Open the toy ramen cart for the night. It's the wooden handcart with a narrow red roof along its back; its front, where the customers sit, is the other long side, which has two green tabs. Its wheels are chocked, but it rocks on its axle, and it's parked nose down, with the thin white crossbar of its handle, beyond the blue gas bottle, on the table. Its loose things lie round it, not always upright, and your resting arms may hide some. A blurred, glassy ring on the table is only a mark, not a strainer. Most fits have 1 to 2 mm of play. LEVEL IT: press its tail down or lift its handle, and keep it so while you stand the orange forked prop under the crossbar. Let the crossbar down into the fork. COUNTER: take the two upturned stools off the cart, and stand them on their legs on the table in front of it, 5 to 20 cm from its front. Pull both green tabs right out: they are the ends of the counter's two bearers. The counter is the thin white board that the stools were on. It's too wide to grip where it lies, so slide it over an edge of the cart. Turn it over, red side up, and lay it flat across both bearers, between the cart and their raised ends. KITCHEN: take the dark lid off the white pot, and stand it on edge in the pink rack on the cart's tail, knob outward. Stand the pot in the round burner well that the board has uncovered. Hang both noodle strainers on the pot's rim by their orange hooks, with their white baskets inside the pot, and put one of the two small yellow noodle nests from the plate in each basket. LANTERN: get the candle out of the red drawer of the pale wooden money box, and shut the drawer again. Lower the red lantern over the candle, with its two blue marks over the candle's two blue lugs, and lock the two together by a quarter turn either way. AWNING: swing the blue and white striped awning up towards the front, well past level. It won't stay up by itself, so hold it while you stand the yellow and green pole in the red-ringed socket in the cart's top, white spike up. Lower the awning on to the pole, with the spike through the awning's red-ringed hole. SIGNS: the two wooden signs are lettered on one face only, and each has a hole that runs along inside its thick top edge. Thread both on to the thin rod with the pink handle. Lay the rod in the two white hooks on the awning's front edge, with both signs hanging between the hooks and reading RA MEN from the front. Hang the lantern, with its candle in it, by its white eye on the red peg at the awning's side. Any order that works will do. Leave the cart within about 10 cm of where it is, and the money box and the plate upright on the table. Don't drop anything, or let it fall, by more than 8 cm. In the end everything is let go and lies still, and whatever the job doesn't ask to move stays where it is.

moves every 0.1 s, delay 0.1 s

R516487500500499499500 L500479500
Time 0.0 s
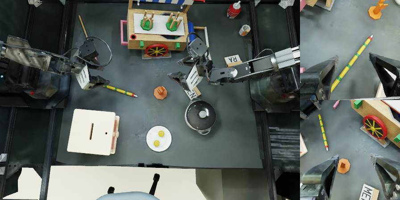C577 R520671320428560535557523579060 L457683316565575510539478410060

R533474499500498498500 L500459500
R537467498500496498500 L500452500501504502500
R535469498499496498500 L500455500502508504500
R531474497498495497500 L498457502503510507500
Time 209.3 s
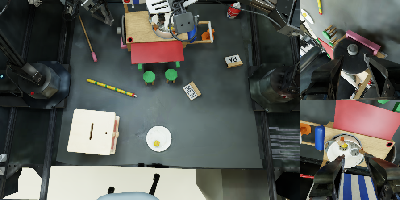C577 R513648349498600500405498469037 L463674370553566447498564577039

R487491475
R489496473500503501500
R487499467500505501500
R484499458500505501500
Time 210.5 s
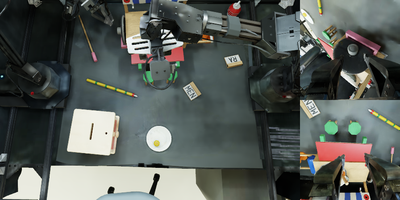C577 R502649320497600499401497484037 L463674370553566447498564577039

R496512469
R497513469499502500500
R498516468500504500500
R498520461500505500500
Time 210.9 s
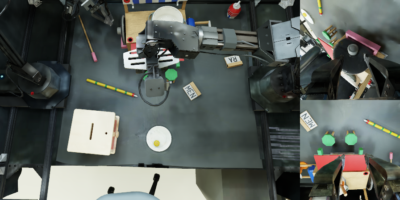C577 R499654309496600499400496491037 L463674370553566447498564577039

R499514469
R500514470500502499500
R501517469500504499500
R501522464500505499500
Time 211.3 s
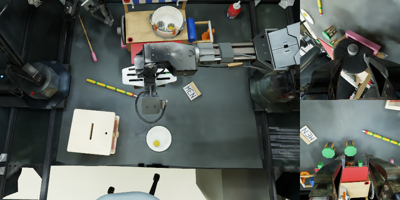C577 R499660299497600499400497496037 L463674370553566447498564577039

R502515470
R503516470500501500500
R503518469500503500500
R504522464500504500500
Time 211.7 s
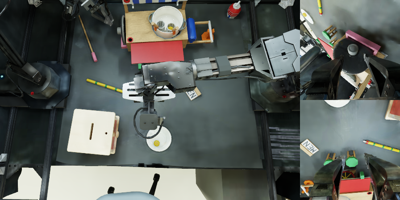C577 R499666289497600499400497500037 L463674370553566447498564577039

R504515472
R505516471500502500500
R506519469500504499500
R507523464500504499500
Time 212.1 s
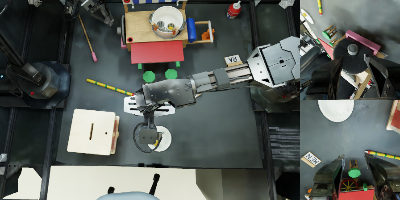C577 R499672280498600499400498505037 L463674370553566447498564577039

R507515472
R508515471500502500500
R509518470500504500500
R510521464500504500500
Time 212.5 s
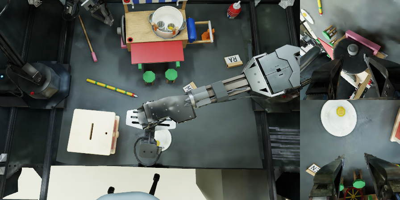C577 R501678270498600499401498510037 L463674370553566447498564577039

R509514472
R509513475500502500500
R508512478500503500500
R508512478
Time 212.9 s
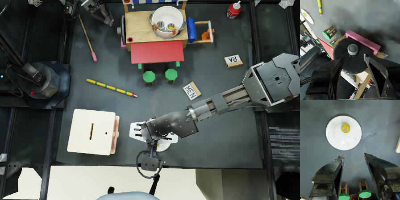C577 R503684262499600499401499514037 L463674370553566447498564577039

R509510478500501500500
R508508481
R506507485500502500500
R505506488
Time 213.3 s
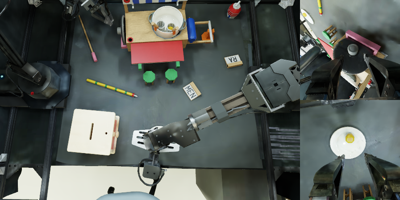C577 R505687256499600499401499515037 L463674370553566447498564577039

R504503491
R503503493
R503505495
R503507496
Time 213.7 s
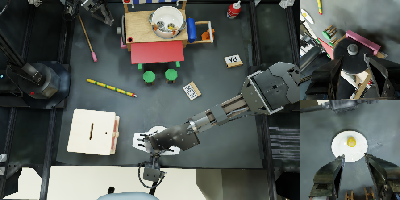C577 R505689255499600499401499516037 L463674370553566447498564577039

R503508496
R502505496
R502502496
R503500496
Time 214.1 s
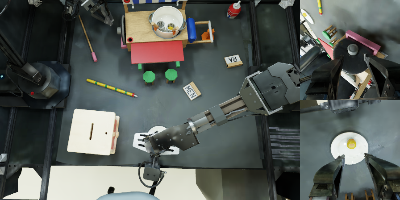C577 R505691255499600499401499516037 L463674370553566447498564577039

R502499496
R503499496
R502499496
R501498497
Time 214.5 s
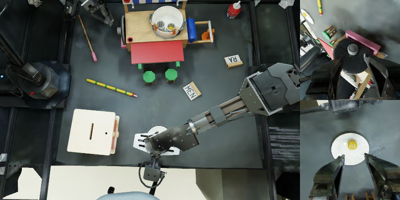C577 R506691254499600499401499516037 L463674370553566447498564577039

hold
hold
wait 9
R500507499
R500514499
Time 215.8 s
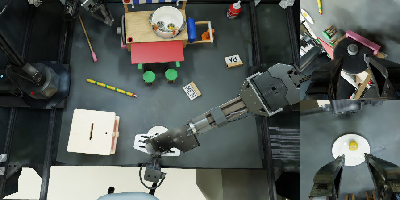C577 R506692254499600499401499516037 L463674370553566447498564577039

R500514499499499501500
R500516500
R500517501
R500515501
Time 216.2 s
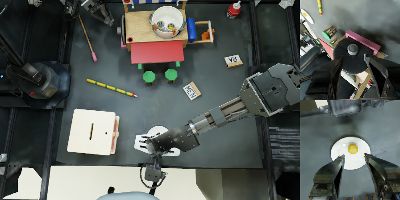C577 R506695253497600498401497516037 L463674370553566447498564577039

R501516501
R502518501
R502519502
R502519502
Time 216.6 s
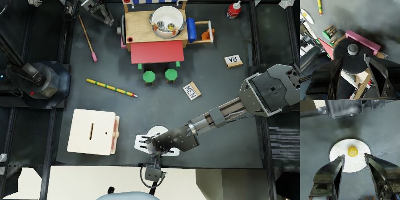C577 R506697253496600498401497516037 L463674370553566447498564577039

R502517502
R502513502
R501510501
R502510502
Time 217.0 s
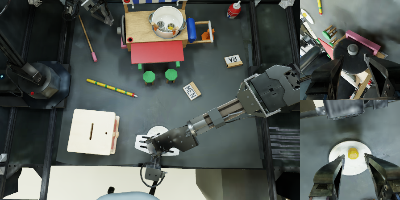C577 R506699253496600498401497516037 L463674370553566447498564577039

R501509501
R501507501
R500504501
hold
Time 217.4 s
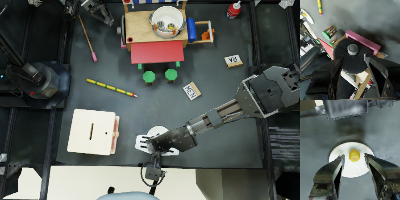C577 R506701253498600498401498515037 L463674370553566447498564577039

hold
hold
hold
hold
R499499500500500500475
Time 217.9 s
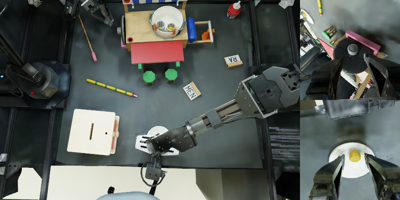C577 R506702253498600498401498515037 L463674370553566447498564577039

R499499500500500500475
R500499500500500500486
R500499500500500500491
R500499500500500500491
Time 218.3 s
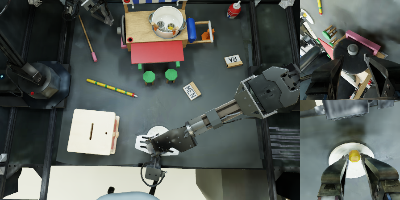C577 R506702253498600498401498515022 L463674370553566447498564577039

R500499500500500500491
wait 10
R500488500 L499494487505503501494
R500476500 L497488473509506502494
R500472500 L498485470510507502500
R498463506500501501490 L499491469510507502500
R498459513 L497497469510506503500
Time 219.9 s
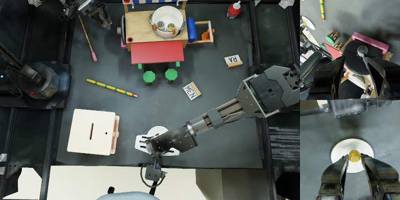C577 R507696254500600499401500515022 L462670362549572451502555583033

R498455519499502502490 L497500468511507503500
R497466516499502502490 L498501477507505502500
R498468517 L498505477507505502500
R500465518500502501490 L496509475509505503500
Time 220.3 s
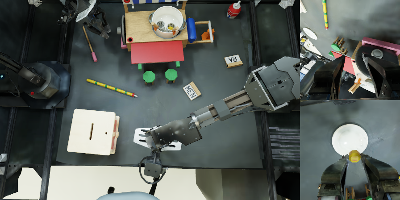C577 R507685260500600499401500517022 L461670354544578456507546589033

R500458520 L497511469510507503500
R499467515 L498508476507505502500
R498468517499502502490 L498511477507505503500
R499466520 L496516475508505503500
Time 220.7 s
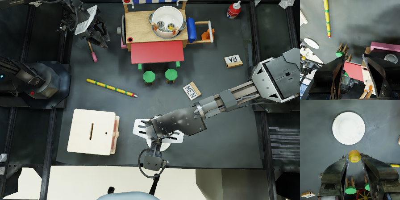C577 R507675264500600499402500518022 L460672346540583462511537592033

R499460523499502501490 L497518470510507503500
R499469518 L498513478507505502500
R500470518500502501490 L497515478507505503500
R501467520500502501490 L496518476509505503500
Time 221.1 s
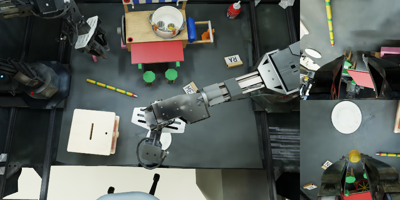C577 R507665272500600499402500520022 L459677337536588469516527595033

R501461524 L496521469510508503500
R500471520 L497516478507506503500
R499472521500503502490 L497516479507506503500
R500470523500503501490 L496517476509506503500
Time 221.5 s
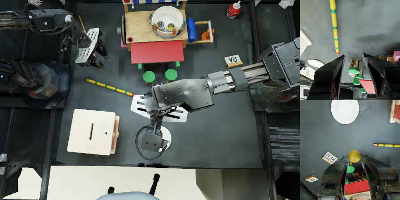C577 R507655278500600499403500522022 L458682328532592476522518596033

R501465527 L496519469511508503500
R501473521 L496515477508506502500
R501475523500503501490 L496513480507506503500
R501473526500503501490 L495513480508506503500
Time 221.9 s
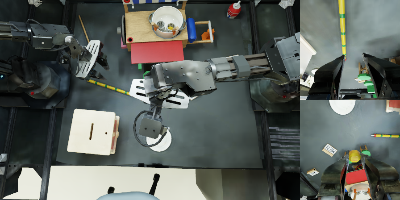C577 R507647286500600499403500524022 L458686320529594484527508596033

R502469530500503501490 L495514474510508503500
R501477524 L496511481507507503500
R501480526500503501490 L498511491504505502500
R501480529 L500513499
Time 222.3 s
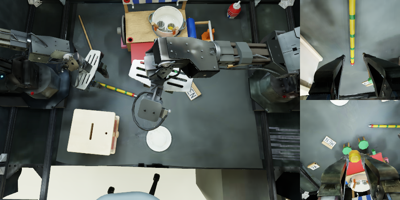C577 R507638295498600499404499527022 L457689313527596490533501594033

R501479534500503500490 L500515499
R501487527500503499490 L499512498
R501493528500503499490 L499508498
R500495531500503499490 L498506498
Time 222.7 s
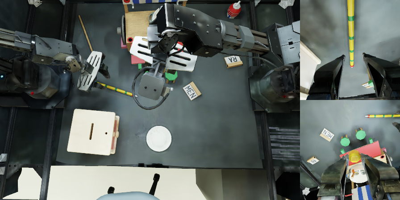C577 R508631304497600499405497530022 L458691313527596490532501595033

R500494538500503499490 L497505499
R499498530500503498490 L497505499
R499502530500503498490 L497505499
R499506532500503498490 L498504499
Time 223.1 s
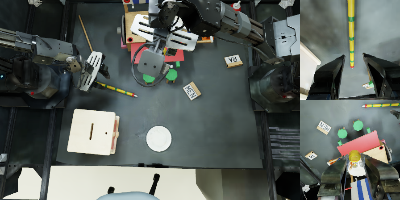C577 R508628316497600500406497533022 L458692313526596490532501595033

R500507539500504499490 L499502499
R500507531500503499490
R500511531500503499490
R500517531500503498490
